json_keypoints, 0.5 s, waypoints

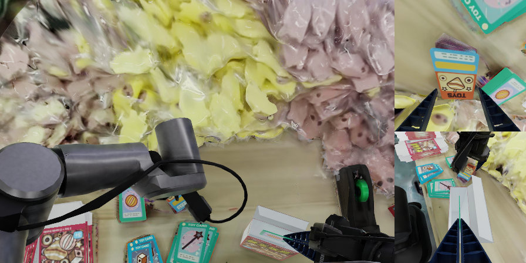R 235 -171 166, 33 67 -67, 93 -36 9, 1. L 395 73 46, 13 12 -98, -65 76 1, 68. Camera 137 14 906, 41 -2 -91, -4 -100 0
{"right": {"points": [195.4, -251.8, 245.8, 225.0, -167.5, 165.0, 244.8, -175.3, 167.0]}, "left": {"points": [379.8, 58.7, 163.8, 366.2, 106.8, 46.1, 423.7, 39.8, 45.2]}}

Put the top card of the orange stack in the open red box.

{"right": {"points": [194.6, -251.1, 240.7, 222.4, -166.1, 159.7, 245.7, -175.2, 162.0]}, "left": {"points": [380.3, 58.6, 164.3, 366.6, 106.6, 46.6, 424.1, 39.9, 45.6]}}
